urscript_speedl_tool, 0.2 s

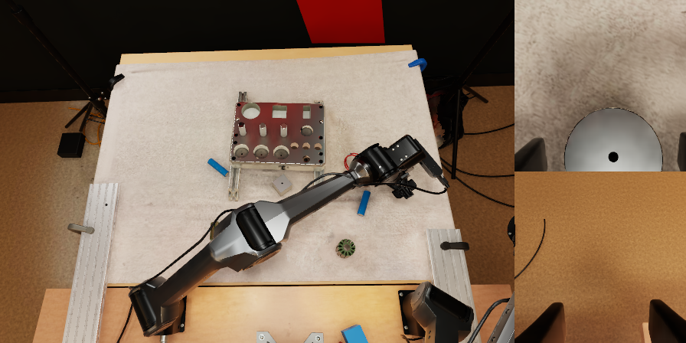R 504 664 110, 71 70 -2, -3 0 -100, 46. L 298 833 322, 43 87 25, 49 0 -87, 71. Camera 870, -6 92 38, 100 6 0

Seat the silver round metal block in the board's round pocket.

speedl(in_tool([0.000, 0.000, 0.000, 0.00, 0.00, 0.00]), a=5) # right
rq_move(139) # right
speedl(in_tool([0.001, -0.002, -0.003, 0.00, 0.00, 0.00]), a=5) # left
rq_move(77) # left
